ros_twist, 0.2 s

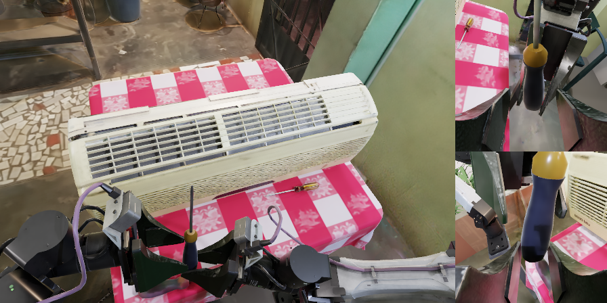R 100 -4 229, 37 92 10, 91 -34 -24, 32. L 118 15 271, -2 -100 -5, -93 0 37, 56. Camera -20 15 777, 54 -22 -81, -23 -97 11

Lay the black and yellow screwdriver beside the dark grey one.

right_twist: {linear: {x: 0.000, y: 0.000, z: 0.000}, angular: {x: 0.00, y: 0.00, z: 0.00}}
right_gripper: {position: 0.000}
left_twist: {linear: {x: -0.001, y: -0.025, z: -0.001}, angular: {x: 0.02, y: 0.01, z: 0.01}}
left_gripper: {position: 0.057}
